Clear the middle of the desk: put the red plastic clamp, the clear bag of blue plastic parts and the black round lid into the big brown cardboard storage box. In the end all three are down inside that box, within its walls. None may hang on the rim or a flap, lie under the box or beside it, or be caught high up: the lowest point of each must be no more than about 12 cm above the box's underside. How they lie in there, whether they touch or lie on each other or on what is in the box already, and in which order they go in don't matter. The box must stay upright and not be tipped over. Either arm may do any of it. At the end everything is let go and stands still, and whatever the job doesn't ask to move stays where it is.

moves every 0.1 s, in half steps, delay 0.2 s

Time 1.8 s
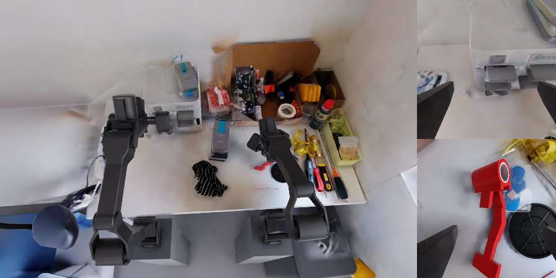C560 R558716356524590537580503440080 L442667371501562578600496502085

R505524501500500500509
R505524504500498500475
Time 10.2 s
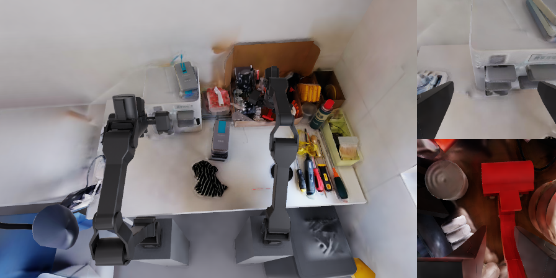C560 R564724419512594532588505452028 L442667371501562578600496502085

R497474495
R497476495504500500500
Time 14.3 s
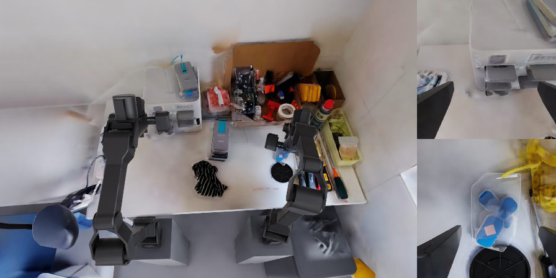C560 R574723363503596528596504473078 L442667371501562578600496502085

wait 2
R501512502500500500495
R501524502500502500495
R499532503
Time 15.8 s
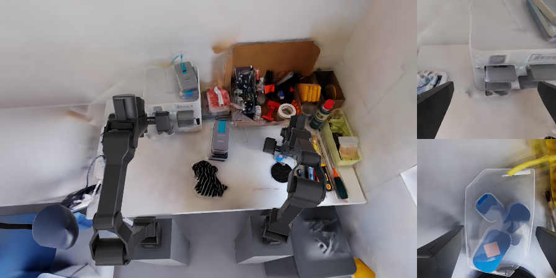C560 R575733365503596528596505472072 L442667371501562578600496502085

R499504498500500500460
R497500499500500500460
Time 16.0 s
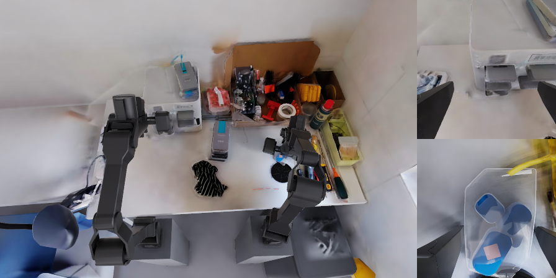C560 R575734365504596528596504472066 L442667371501562578600496502085

R503494501502502499462
R502496499500502500466
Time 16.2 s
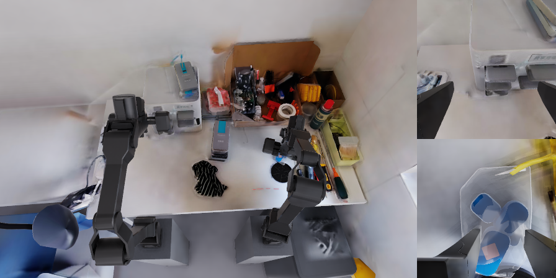C560 R574734365504596528596504473037 L442667371501562578600496502085

R500498500500500500466
R500500500500500500466
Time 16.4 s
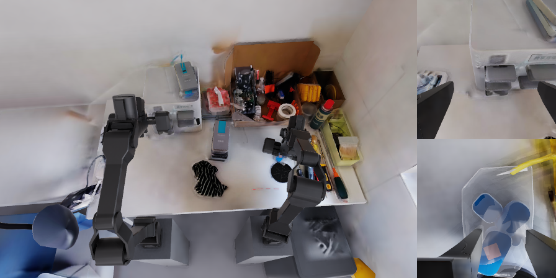C560 R574734365503596528596505472035 L442667371501562578600496502085

R501486502
R500476500
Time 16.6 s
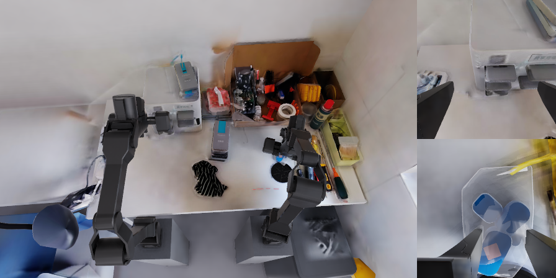C560 R574734365503596528596505472035 L442667371501562578600496502085

R501468502
R500470500
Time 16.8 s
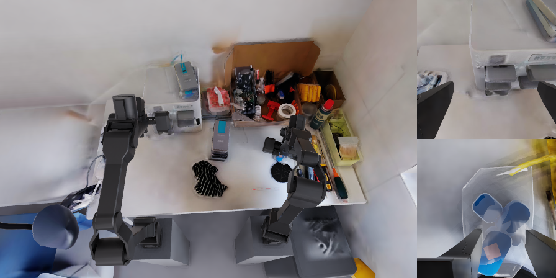C560 R574732365503596528596505472035 L442667371501562578600496502085

R500470500
R500470500
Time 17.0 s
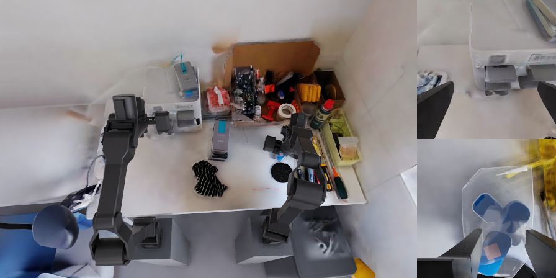C560 R574729365503596528596505472035 L442667371501562578600496502085

R500482500
R500482500
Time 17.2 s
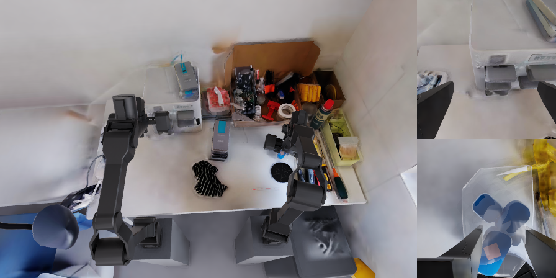C560 R574726365503596528596505472035 L442667371501562578600496502085

R500476500
R501468502
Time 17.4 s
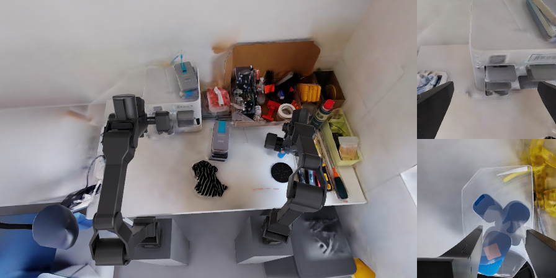C560 R574724365503596528596505472035 L442667371501562578600496502085

R500470500
R500470500
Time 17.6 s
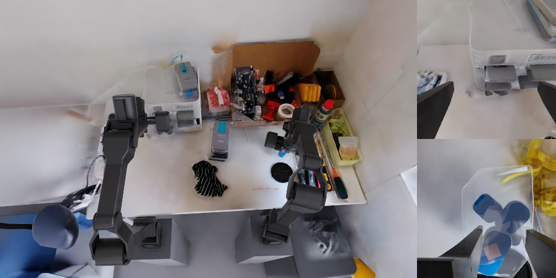C560 R574722365503596528596505472035 L442667371501562578600496502085

R500470500
R500482500
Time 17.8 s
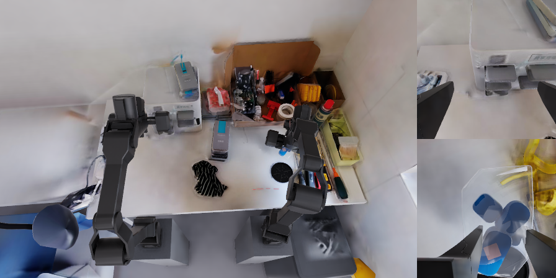C560 R574719365503596528596505472035 L442667371501562578600496502085

R500494500
hold
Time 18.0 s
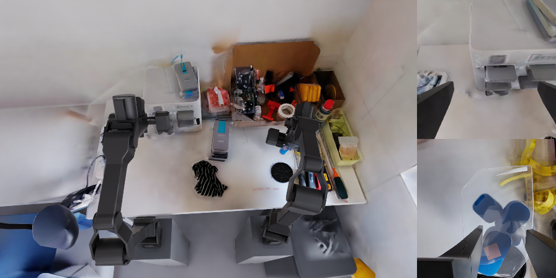C560 R574716365504596528596505472035 L442667371501562578600496502085

hold
hold
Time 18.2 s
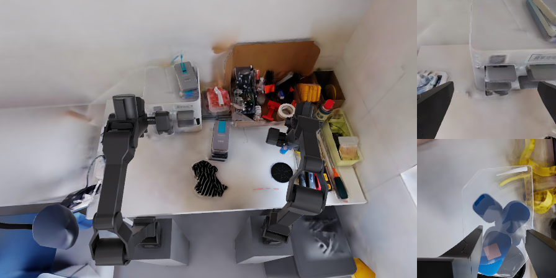C560 R574716365504596528596505472035 L442667371501562578600496502085

R499498510500498500490
R490490538506492499490
R476478576511486496490
R459472606516480496490
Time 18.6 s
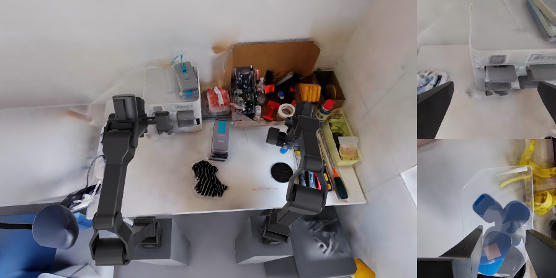C560 R574715366503596529596505473035 L442667371501562578600496502085

R444468628519474496490
R426466641521472497490
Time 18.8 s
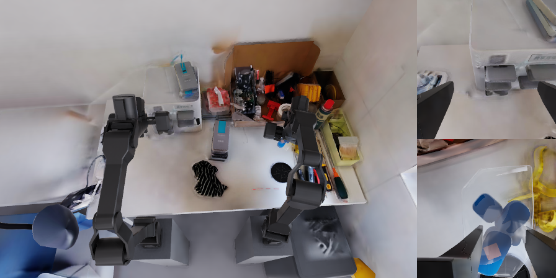C560 R571713375503594533598505478035 L442667371501562578600496502085

R410468641523470496490
R398472632524470498490
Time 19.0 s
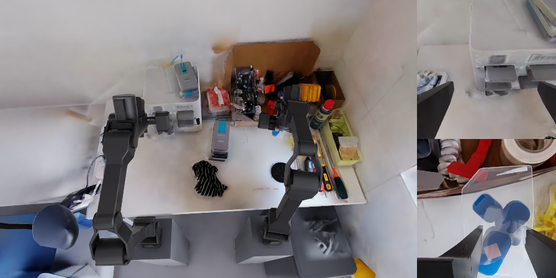C560 R565710388501592539599504488035 L442667371501562578600496502085

R397476614522472499490
R405482591518478499490
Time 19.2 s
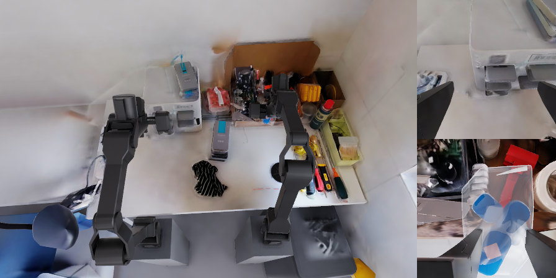C560 R556708402497588546600504498035 L442667371501562578600496502085

R420486566514482501490
R451492539507490501490
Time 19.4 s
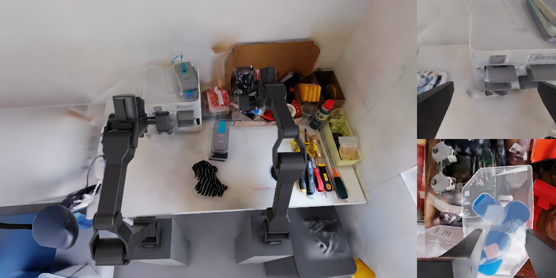C560 R545706413493585552600503508035 L442667371501562578600496502085

R480496518
R496500505
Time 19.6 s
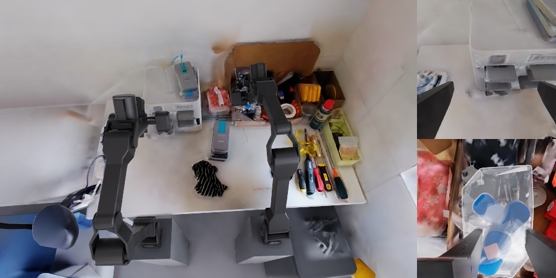C560 R538705418490583555599503514035 L442667371501562578600496502085

hold
hold
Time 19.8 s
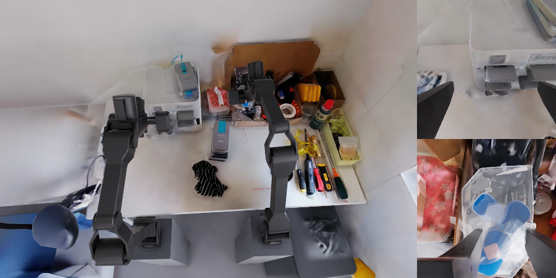C560 R536705420489582555599503515035 L442667371501562578600496502085

hold
hold
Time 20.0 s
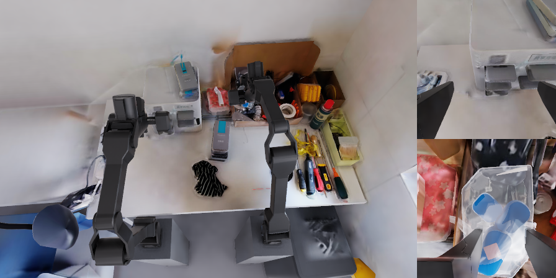C560 R536705420489583555599503515035 L442667371501562578600496502085

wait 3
R500512500
R500522500
R500530500
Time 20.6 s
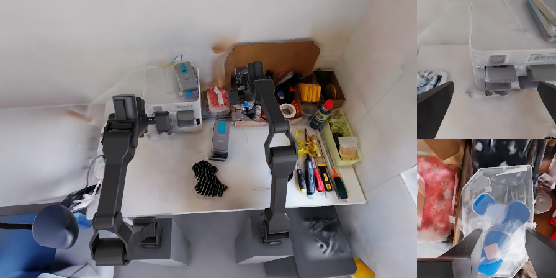C560 R537706420489583555599503515035 L442667371501562578600496502085

R500532500
R500524500
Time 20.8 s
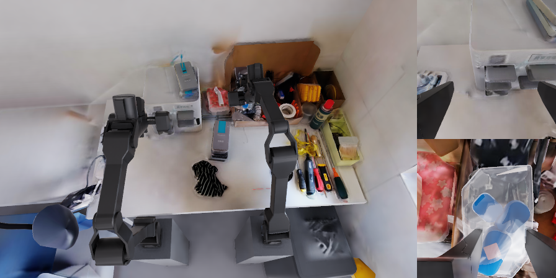C560 R537708420489583555599503515035 L442667371501562578600496502085

R500524500
R500528500
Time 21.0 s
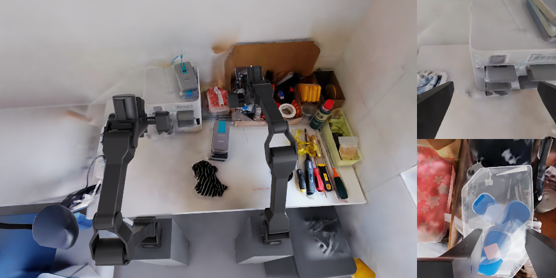C560 R537711420489583555599503515035 L442667371501562578600496502085

R500530500
R500528500
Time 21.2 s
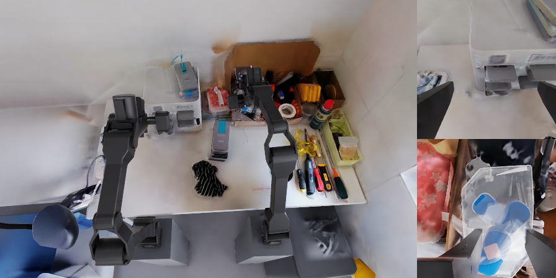C560 R537713420489583555599503515035 L442667371501562578600496502085

R500522500
R502514499500500500518
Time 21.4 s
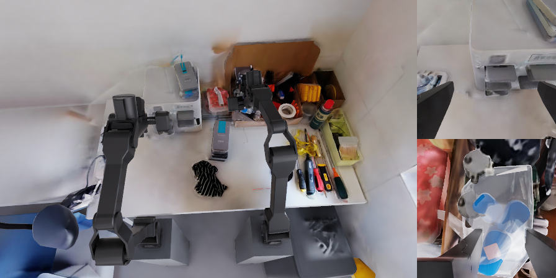C560 R537716419489583555599503515035 L442667371501562578600496502085

R500506500500500500518
R502504499500500500517
